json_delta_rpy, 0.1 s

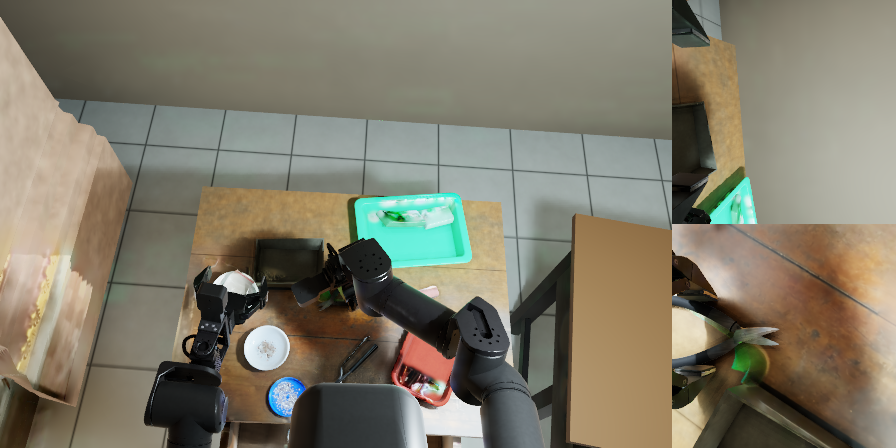R 488 9 7, 0 0 -100, 86 51 0, 63. L 462 233 197, 95 -13 -29, -14 -99 0, 107. Camera 26 25 1342, 43 1 -90, 6 -100 1

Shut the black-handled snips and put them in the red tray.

{"right": {"position": {"x": 0.2, "y": 0.1, "z": 1.0}, "grip": 0.21}}
